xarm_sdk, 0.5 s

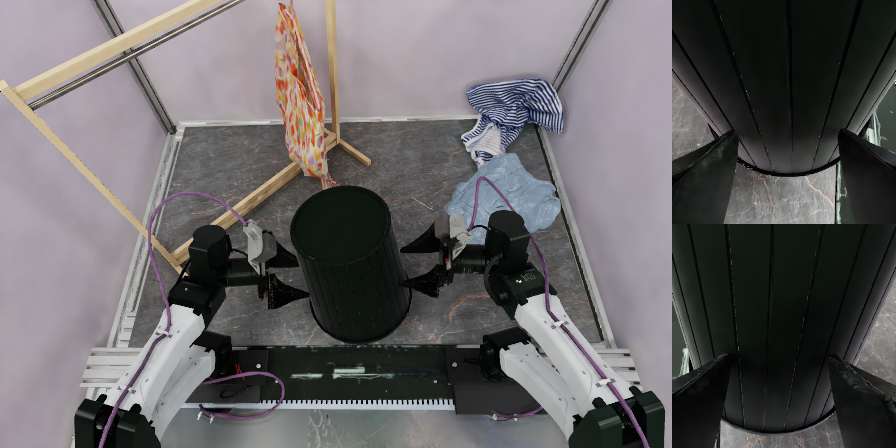R 158 -102 209, 11 99 -12, 99 -11 -6, 72. L 150 111 176, 14 -98 -16, -97 -16 16, 71. Camera -178 7 963, 50 4 -87, 0 -100 -4
right.set_servo_cartesian([158.4, -102.4, 209.2, -152.2, -82.4, 55.9])
right.set_gripper_position(723)
left.set_servo_cartesian([150.4, 111.1, 176.2, 135.5, -76.6, -36.8])
left.set_gripper_position(722)

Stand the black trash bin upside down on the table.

right.set_servo_cartesian([159.8, -95.5, 191.0, -200.7, -81.9, 108.9])
right.set_gripper_position(704)
left.set_servo_cartesian([159.0, 99.4, 189.3, 198.3, -82.0, -105.2])
left.set_gripper_position(705)
